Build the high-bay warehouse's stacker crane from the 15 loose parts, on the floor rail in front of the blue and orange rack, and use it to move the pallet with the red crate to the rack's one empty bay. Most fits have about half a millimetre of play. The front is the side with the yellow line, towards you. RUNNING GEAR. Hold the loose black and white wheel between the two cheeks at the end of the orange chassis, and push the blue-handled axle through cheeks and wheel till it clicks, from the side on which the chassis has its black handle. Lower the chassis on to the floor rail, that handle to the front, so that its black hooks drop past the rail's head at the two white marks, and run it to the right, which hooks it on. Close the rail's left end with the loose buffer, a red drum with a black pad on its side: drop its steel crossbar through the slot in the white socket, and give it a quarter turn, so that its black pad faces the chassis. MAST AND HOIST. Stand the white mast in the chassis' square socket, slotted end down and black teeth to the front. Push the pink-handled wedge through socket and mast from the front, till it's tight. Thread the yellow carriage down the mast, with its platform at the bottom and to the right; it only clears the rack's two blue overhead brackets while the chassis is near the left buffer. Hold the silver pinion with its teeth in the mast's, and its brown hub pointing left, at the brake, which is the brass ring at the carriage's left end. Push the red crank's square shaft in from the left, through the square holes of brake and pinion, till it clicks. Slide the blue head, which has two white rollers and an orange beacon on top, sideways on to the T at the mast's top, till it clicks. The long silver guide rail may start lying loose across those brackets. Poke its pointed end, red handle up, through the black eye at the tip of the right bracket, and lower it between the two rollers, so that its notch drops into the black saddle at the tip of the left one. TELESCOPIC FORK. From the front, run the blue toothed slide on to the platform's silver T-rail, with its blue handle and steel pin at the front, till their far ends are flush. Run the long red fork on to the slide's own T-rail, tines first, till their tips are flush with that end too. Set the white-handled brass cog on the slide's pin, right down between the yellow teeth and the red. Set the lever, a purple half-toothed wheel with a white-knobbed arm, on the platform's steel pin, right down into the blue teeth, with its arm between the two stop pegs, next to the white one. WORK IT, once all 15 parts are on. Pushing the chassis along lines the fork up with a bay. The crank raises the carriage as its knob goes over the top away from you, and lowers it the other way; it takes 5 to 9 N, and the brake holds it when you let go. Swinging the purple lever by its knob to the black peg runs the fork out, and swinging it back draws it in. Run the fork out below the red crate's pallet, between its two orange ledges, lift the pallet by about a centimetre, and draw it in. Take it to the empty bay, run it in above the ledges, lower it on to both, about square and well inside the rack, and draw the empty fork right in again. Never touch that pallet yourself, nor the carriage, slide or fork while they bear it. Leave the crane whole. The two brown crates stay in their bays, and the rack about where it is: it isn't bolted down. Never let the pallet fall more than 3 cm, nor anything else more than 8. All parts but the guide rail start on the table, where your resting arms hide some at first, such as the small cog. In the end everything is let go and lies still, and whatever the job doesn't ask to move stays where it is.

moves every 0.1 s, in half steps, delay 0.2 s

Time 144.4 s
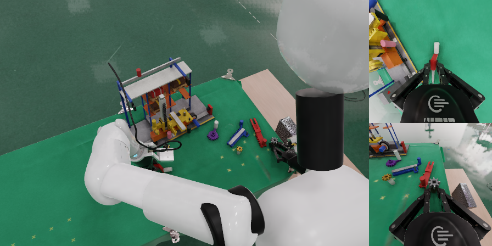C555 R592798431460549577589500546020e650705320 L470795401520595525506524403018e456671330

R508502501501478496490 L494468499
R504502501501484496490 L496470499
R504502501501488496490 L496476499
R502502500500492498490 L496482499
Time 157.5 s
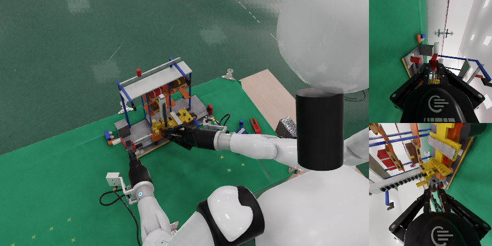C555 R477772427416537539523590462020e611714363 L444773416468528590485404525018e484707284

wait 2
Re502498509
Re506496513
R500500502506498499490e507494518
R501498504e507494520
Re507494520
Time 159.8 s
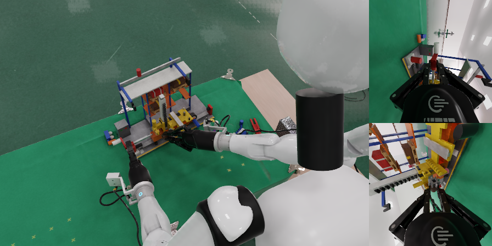C555 R478775426417540538525589461020e613711371 L444773416468529590485404525018e485707284

R492468509504500509490e479432610
R492462511506500511490e482438598
R490458510506500513490e482446584
R490456510506498513490e487454569
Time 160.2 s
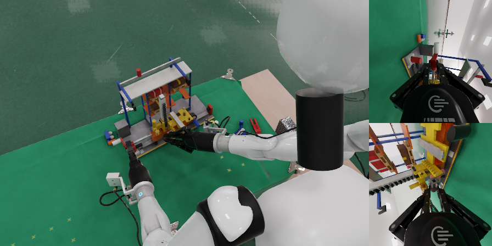C555 R479778426418543538527588460020e612708377 L444773416468529590485404525018e485707284

R490456508506498513490e490462555
R489458506504498513490e492470541
R489464502502498511490
R488472500502496509490
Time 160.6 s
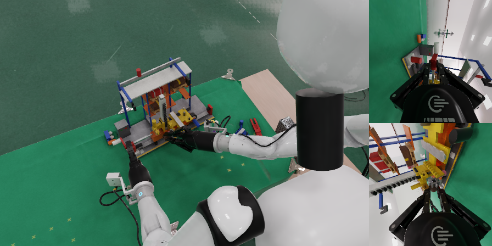C555 R479776427418541540526589461020e611704384 L444773416468529590485404525018e485707284

R489478494499498508490
R489482492499498506490
R489480494497500507490
R489480494497500507490
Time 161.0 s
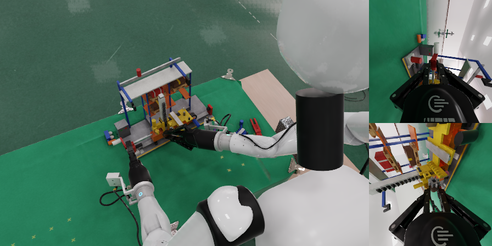C555 R479775428417540540525590464020e610702386 L444773416468529590485404525018e485707284

R491484494497500507490
R493488495
R498496498
hold
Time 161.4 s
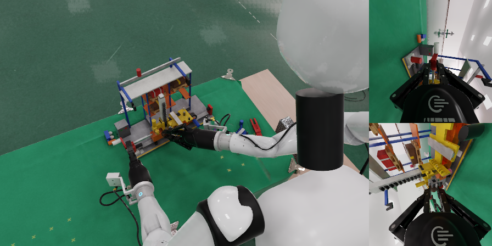C555 R478773428416538539523590463020e610702386 L444773416468529590485404525018e485707284

hold
hold
hold
hold
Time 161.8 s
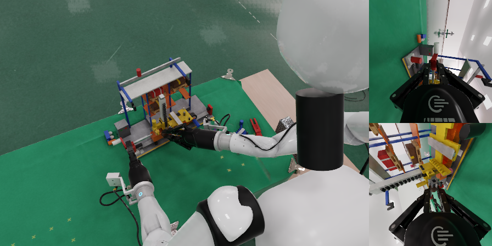C555 R478772427416537539522590462020e610702386 L444773416468529590485404525018e485707284

R498500500500498500490
R498500500502496502490
hold
R500502500504496501490
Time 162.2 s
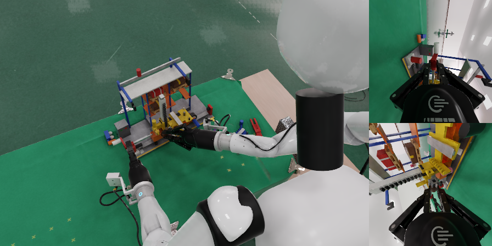C555 R477772427415537538522590462020e610702386 L444773416468529590485404525018e485707284

hold
hold
R499500496
hold
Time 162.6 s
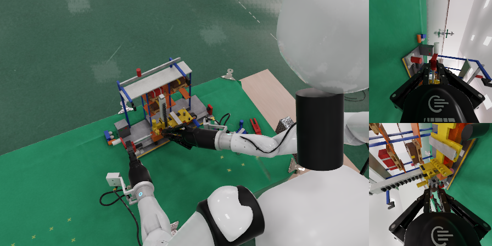C555 R477772428415536538522591464020e611703386 L444773416468529590485404525018e485707284

R498500500
R497502506
R497500507
R495496505
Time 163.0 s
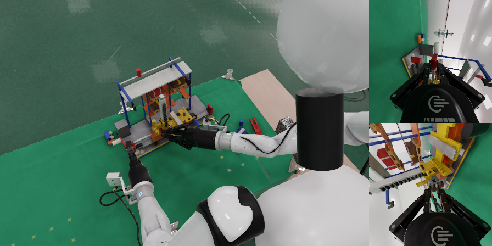C555 R477772427414536538522591464020e611702386 L444773416468529590485404525018e485707284

R493498507
R490500510
R493498507
R493496507
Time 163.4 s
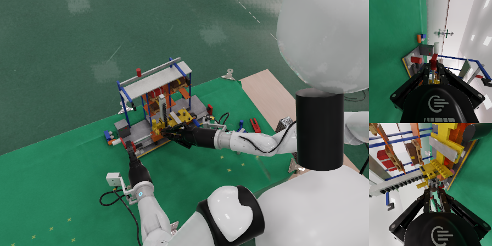C555 R477773429414536538522591463020e609702387 L444773416468529590485404525018e485707284

R490498508
R492498509
R493498505
R495500503
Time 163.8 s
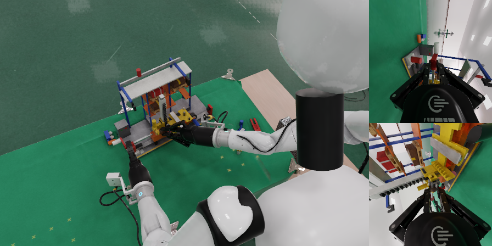C555 R475772431414536538522591464020e608702387 L444773416468529590485404525018e485707284

R495498505
R495498505
R495498505
R495498505
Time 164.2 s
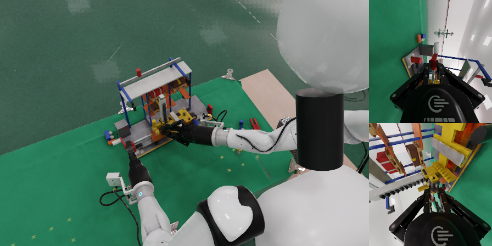C555 R475772432414536538522591464020e607701387 L444773416468529590485404525018e485707284

R495498503
hold
hold
hold
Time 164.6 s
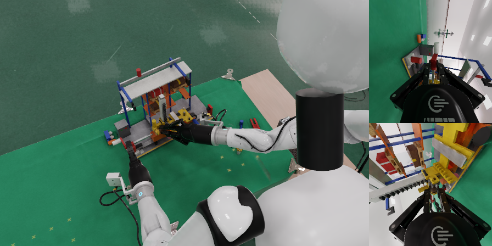C555 R474773433414536537522591464020e606701388 L444773416468529590485404525018e485707284

L502500498
R498498498 L506500499502498502490
L508500500
L510500500502496500490
L506498499
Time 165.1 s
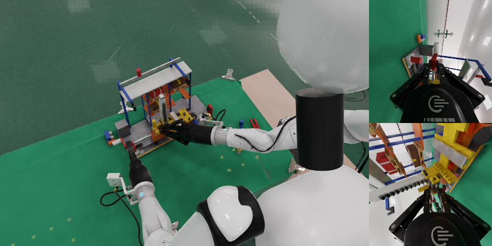C555 R474773433414536537522591464020e606701388 L444773416467528590486404525018e486708284

L510500502502496500490
L506498501
L508500501
L506500503
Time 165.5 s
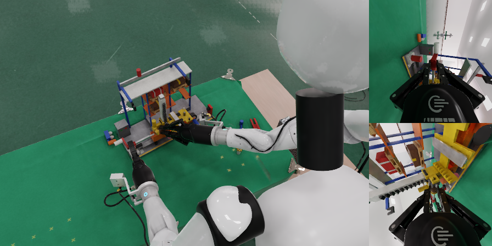C555 R474772432414536537522591464020e606701388 L446774416464527589486404524018e489709284

L506500503
L507500505
L511498508
L515498509
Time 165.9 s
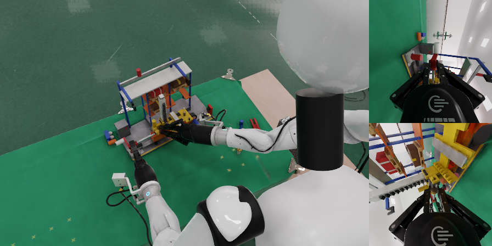C555 R474772432414536537522591464020e606701388 L447774417464527589486404523018e491710285

L515500509
L515502507
Re503506493 L515502507
Re503506493 L513500507e497500506
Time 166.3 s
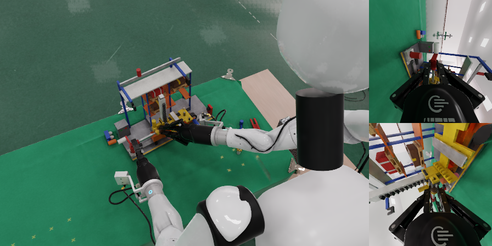C555 R474772432414536537522591464020e606701388 L449773419464527589486404523018e492710285

L509500504e493498505
L507500503
L506500503
L509500506
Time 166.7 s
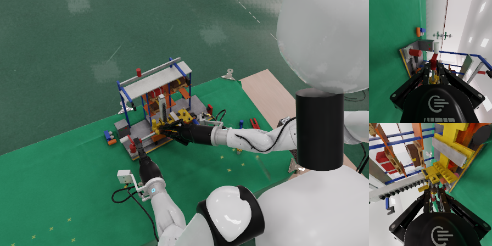C555 R474772432414536537522591464020e606702387 L451773420464527589485404523018e493711286

L513502507
L517502507
L500500500
L500500500
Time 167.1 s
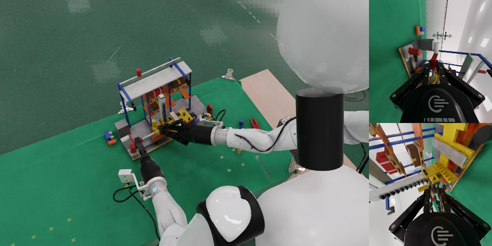C555 R474772432414536537522591464020e606702387 L452773421464527589486404523018e493711287

hold
hold
hold
hold
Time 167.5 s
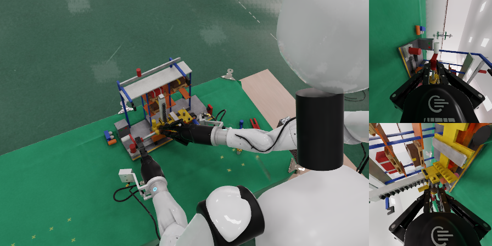C555 R474772432414536537522591464020e606702387 L452773421464527589486404523018e493711287

R500500500500500500514
hold
L505498505500500502490
R502504498498500500493 L509496508499500504490
R502504498498500500490 L507498505
R501504496500500498492 L507500503500498498490
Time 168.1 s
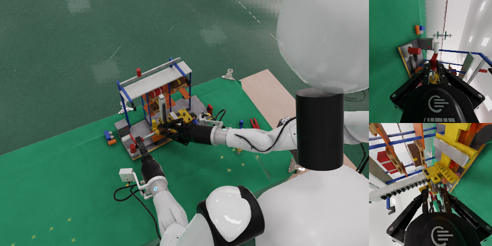C555 R474772432414535538521591464031e606702387 L453773421464527589487404524018e494711287

L509500504503496494490
L511500504503498494490
R499500496 L509498504500502500490e489498504
R499500496 L509498506500504502490
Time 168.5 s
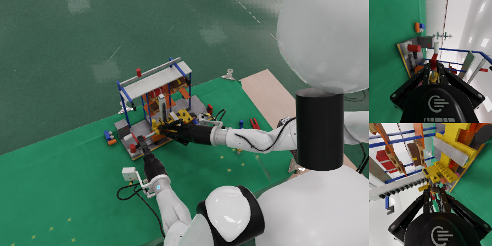C555 R474772432414536538522591464022e606702387 L455773422463527589485404523018e496712288

R496498497 L507498505
R496498497 L509500504500500502490
R497498495 L511502504500496502490
R497498495 L512504502
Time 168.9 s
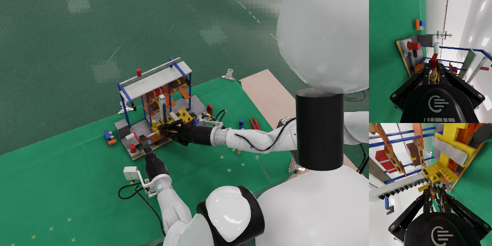C555 R474772432415536538522591464022e607702386 L456773423464527589486404523018e495712288

R497498495 L509504504
R496498497 L505504507503502496490
R496498497 L505504507e477496512
L503496505497502504490
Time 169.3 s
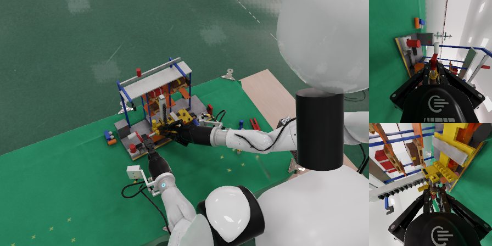C555 R474772431415536538522591464022e606702386 L459773424463526589485404522018e498713289

L502492502495502505490
L502494502
L508496501502498500490
L512498500502494498490
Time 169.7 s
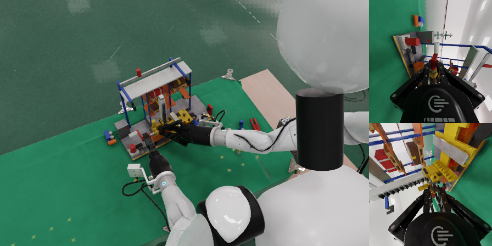C555 R473772431415536538522591464022e606702386 L459773425464527589487404524018e496712290

L516502503503500496490
L517504509503506496490e477494512
L514502511499504504490e483496513
L511500508497500506490
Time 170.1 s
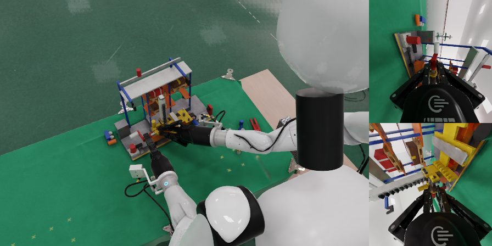C555 R473772431415536537522591464022e606702386 L461773425463527589485404523018e498713291

L509500506500498498490
L509502506503498494490
L509498506500502498490
L513494508498506502490
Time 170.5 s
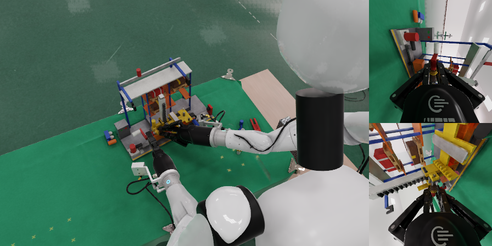C555 R473772431414536537522591464022e606702386 L462773427463526589486404523018e497713293

L511496504500500502490
L510500500500494502490
L512504502500498498490e504502513
L513506507e485496515
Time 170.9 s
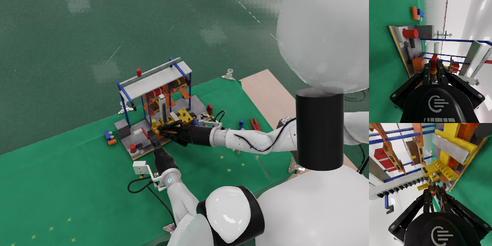C555 R473772431414536537522591464022e606702386 L464773428463527589487404524018e497713293

L507502507
L505498505
R496498497 L506500501
R497498495 L506500501
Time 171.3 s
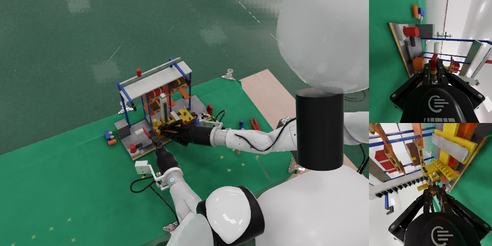C555 R474772432415536538522591464022e606702386 L465773429463527589486404523018e497713295

R497498495 L506500501
R498498498 L506500501
R498498498 L506500501
L504500501
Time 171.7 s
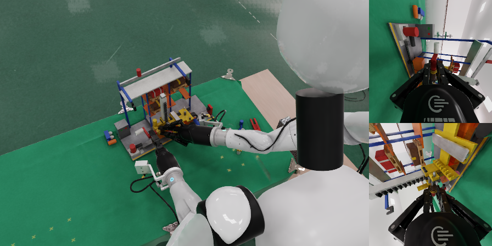C555 R474772432415536538522591464022e606702386 L465773429463527589486404523018e497713295

L504500501
L504500501
L504500501
L504500501
L504500503
L504500503
R498498498500500502505 L504500501500502500514
R498498498500500502505 L504500501500502500512
L504500503500500500510
R502504502 L492500499
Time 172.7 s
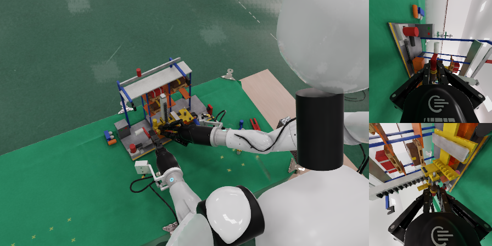C555 R473772431414535538521591463025e606702386 L466773429464527589486404523023e497713294

R504504503 L490500498
R504504503 L489500496
R506504503 L491500496
R506504503 L492500499
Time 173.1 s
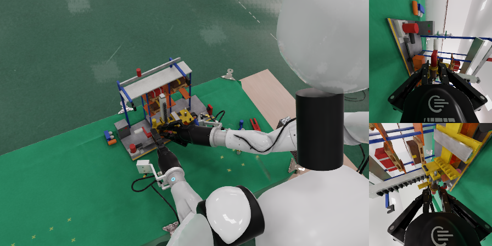C555 R473771431414535537521591464027e606702386 L467773429464527589486404523028e497713295

R504504503
R526492493 L509492475
R548482481 L519486451
R556482474509496496500 L509496443495510513522
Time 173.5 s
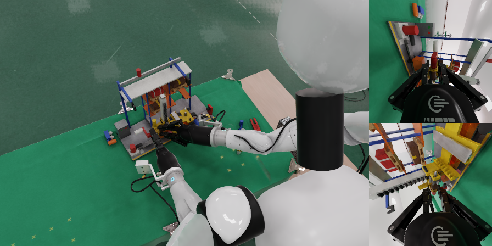C555 R473771431414535538522591465027e608702386 L466773429463527589486404523028e496712294

R551486475524490490500 L491502451493518525522
R540486473529486489500 L466504451492522533515
R534490472530486489500 L459506448492522533500
R521494486518492493500 L468504464494514521500
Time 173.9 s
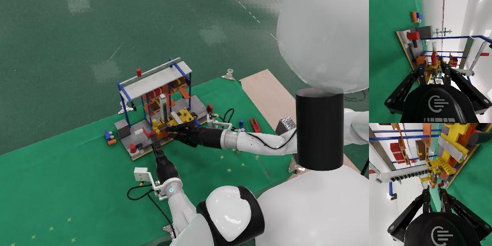C555 R482767425413534537527594478027e618702387 L467772419468526591498404526048e492710285

R521494488518492493500 L465504469490516519500
R525490486526488491500 L462506466486524518500
R520494492522492494500 L457508470489518516500
R524498500522494492500 L462512485485516517500
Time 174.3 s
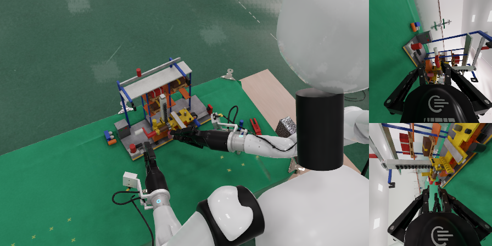C555 R487765421413533536534594496027e623701387 L460773411475527593515406531050e481705281

R534498502530492489500 L471518494480522519500
R543502510533494488500 L451514501477522526500
R546506517535494486500 L450516507474520530500
R545506519535496486500 L460512519476518528500
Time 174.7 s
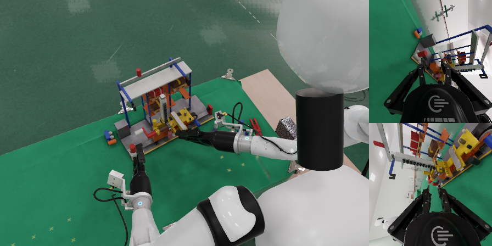C555 R493764422413532537540590516027e627700387 L451776408484535592531413539050e469696281

R547508523536496484500 L457510521478516529500
R545510523534496484500 L461508523478516529500
R544510525534498482500 L461504525478516529500
R532518524533498478500 L463500526478516529500
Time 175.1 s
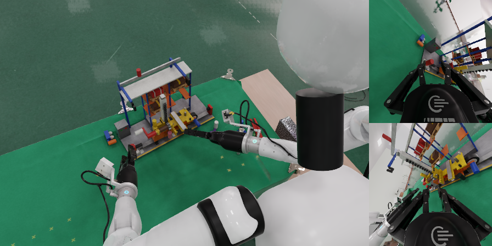C555 R501765426415531542548578540027e632699386 L442778411486547587553429546050e461689285

R519528520527498477500 L463504524478516530500e492494521
R504532521523496474500 L469508525478516529500e499504526
R498536524522496471500 L471512525478516530500
R495534526520496471500 L475518526476514530500
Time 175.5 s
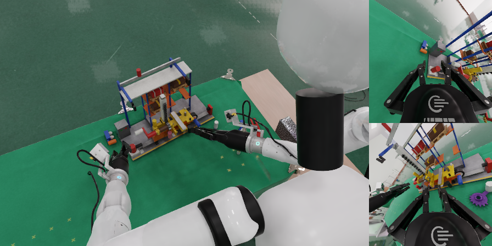C555 R507769431419534548558557558027e632699386 L434779416485557581571449549050e457686290

R494534521518494471500 L478526522474512528500
R494534523514492470500 L479540523474510528500
R492530523514492470500 L476550522474508528500
R491514515507496483500 L491538515485506517500e517512550
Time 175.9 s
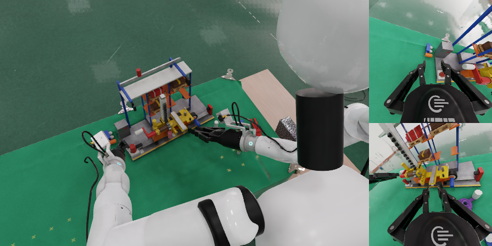C555 R508778436426545550566533567027e626698389 L428783421479566572584474548050e459689298

R490510508504498489500 L498524524492504513500
R497514507505496485500 L491526525493504517500
R494512509505496485500 L498524530493504515500
R494506509504498489500 L501522525494502511500
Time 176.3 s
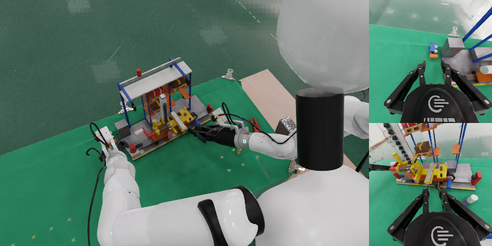C555 R507782439431552551567519572027e620695394 L424790425472570566587490548050e463692308

R495506505503498493500 L498514520496502509500
R495506503503498494500 L501512514497502507500
R497508506502498488500 L500506508
R497510506501498484500 L503500505
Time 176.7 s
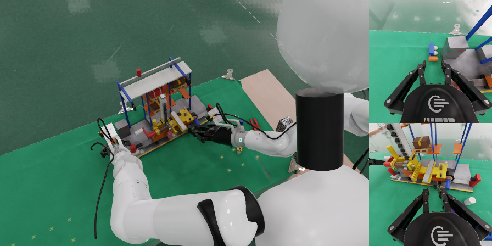C555 R507784440434556551567512573027e615693396 L423794429467570564588499547050e468695315

R494506509501500484500e470488511
R495508507503500484500e471492505
R493506503500500490500
R494502501
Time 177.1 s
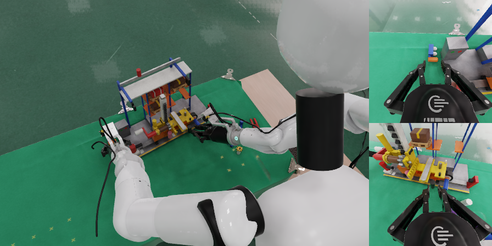C555 R507786442441562552567502574027e610691398 L423794430467570564589500547050e469696316

hold
hold
hold
hold
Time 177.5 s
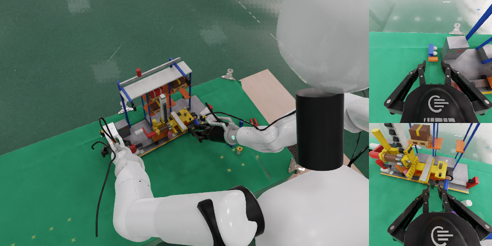C555 R506787442443564552567500574027e607690399 L423794430467570563589500546050e470696317

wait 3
R490510508 L493514515
R481520517 L487528528
R479522514 L490526533
R482518511 L494516529
R489510504500500502485 L497504518502500500460
R494502499500502502485e502512490 L496496509502500500460
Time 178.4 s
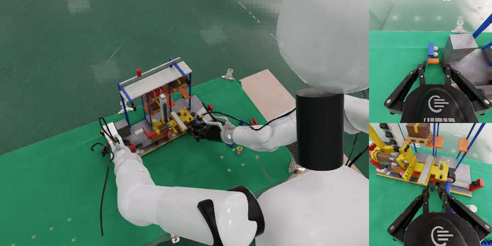C555 R504790445443564552567500574027e604691398 L422799433467570563589501546050e472694326

R498500498500502500489 L497496504500500500461
R502500500500502500494 L496498501500500500466
R502500500500500500494 L498498502500500500466
R502500500500500500494 L496498501502500500466
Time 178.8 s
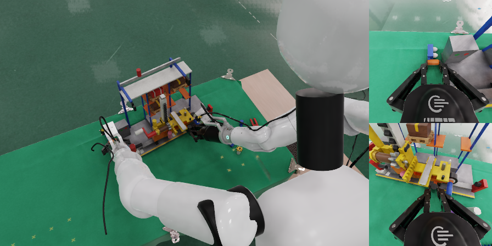C555 R502791446443563552567500574018e603692396 L422800435467570563589500546035e472692330

R502500500500500500504 L498486500
L500476498
L493470493
L490476486
